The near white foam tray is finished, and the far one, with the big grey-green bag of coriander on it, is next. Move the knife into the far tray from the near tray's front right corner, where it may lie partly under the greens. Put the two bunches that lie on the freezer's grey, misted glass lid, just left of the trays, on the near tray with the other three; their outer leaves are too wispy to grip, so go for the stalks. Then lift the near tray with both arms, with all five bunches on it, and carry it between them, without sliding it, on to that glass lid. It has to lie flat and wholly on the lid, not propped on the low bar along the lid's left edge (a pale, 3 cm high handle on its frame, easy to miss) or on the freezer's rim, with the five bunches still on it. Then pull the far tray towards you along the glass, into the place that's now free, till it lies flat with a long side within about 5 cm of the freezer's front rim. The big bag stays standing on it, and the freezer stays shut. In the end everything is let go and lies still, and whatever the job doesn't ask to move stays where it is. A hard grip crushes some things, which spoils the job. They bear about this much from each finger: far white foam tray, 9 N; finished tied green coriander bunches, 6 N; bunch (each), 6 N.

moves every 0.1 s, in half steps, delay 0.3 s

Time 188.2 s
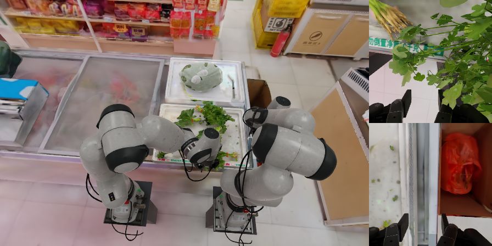C560 R613774386499600499600501492054e577630305 L535783335501598482600500504045e452636319

R493540503 L510502547
R504518501 L503504551
R504504503 L505504552
L505504548
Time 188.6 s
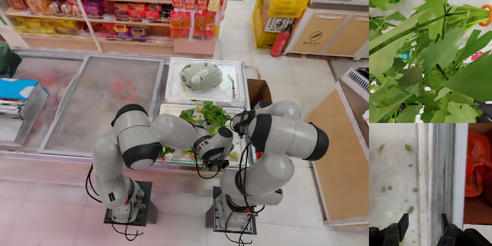C560 R602786389500600499600500491054e577632316 L546784338498598482600500492045e461641323

L505504550
L502504545
L503502537
L503500519
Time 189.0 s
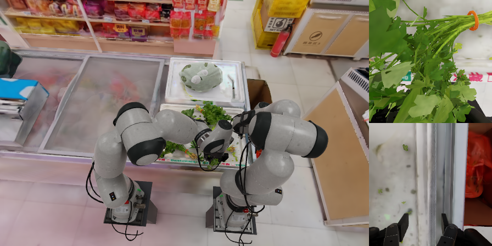C560 R603787389500600500600500491054e578633318 L546785349498598482600500492045e462643326

L503502507
hold
hold
hold
